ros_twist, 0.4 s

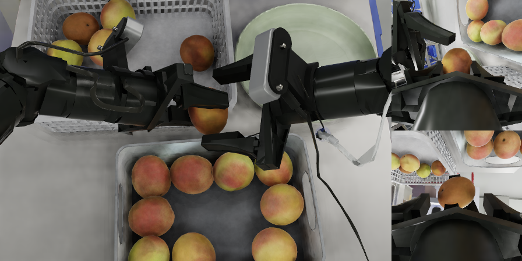R 331 -14 165, 16 85 -51, -99 14 -6, 77. L 337 3 153, 16 -86 -49, 6 51 -86, 41. Camera 3 1 726, 47 2 -88, 1 -100 -2

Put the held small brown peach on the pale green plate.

right_twist: {linear: {x: 0.004, y: 0.019, z: -0.012}, angular: {x: 0.00, y: 0.00, z: 0.00}}
right_gripper: {position: 0.070}
left_twist: {linear: {x: 0.000, y: 0.000, z: 0.000}, angular: {x: 0.00, y: 0.00, z: 0.00}}
left_gripper: {position: 0.037}
